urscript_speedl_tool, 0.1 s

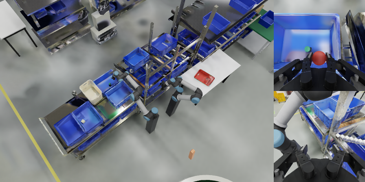R 403 2912 1539, -70 71 -13, -18 0 98, 72. L -380 3038 1818, -25 93 28, 76 1 64, 37. Camera 3835, 1 89 45, 100 -1 0

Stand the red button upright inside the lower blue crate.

speedl(in_tool([0.000, 0.000, 0.000, 0.00, 0.00, 0.00]), a=5) # right
rq_move(38) # right
speedl(in_tool([-0.051, 0.015, 0.600, 0.00, 0.00, 0.00]), a=5) # left
rq_move(255) # left
